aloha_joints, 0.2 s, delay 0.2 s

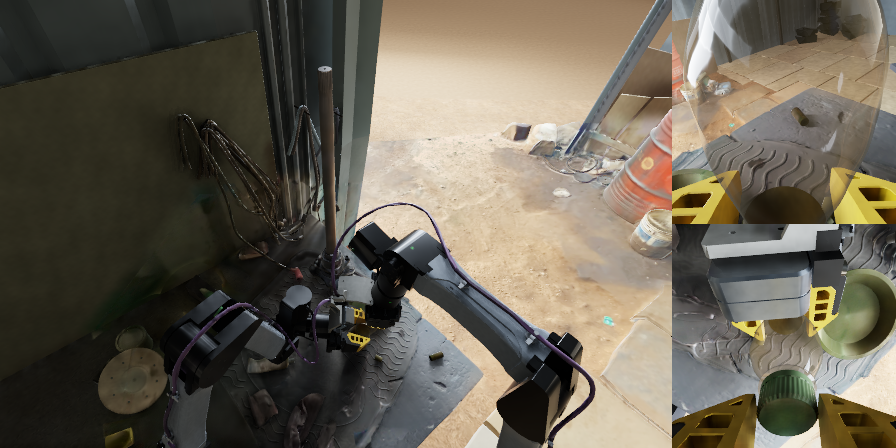R joints 43 105 108 -83 -1 -44, 273 -54 212, 13 14 -98, 99 -6 12, 27. L joints -34 116 44 59 55 16, 285 -42 103, 1 -99 -13, -100 0 -9, 40. Camera -95 25 867, 69 2 -73, 4 -100 2
[-0.585, 2.019, 0.763, 1.029, 0.964, 0.277, 0.43, 0.748, 1.831, 1.893, -1.443, -0.010, -0.764, 0.29]

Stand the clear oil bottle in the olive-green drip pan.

[-0.587, 2.024, 0.762, 1.054, 0.957, 0.248, 0.21, 0.750, 1.830, 1.889, -1.437, -0.005, -0.835, 0.00]
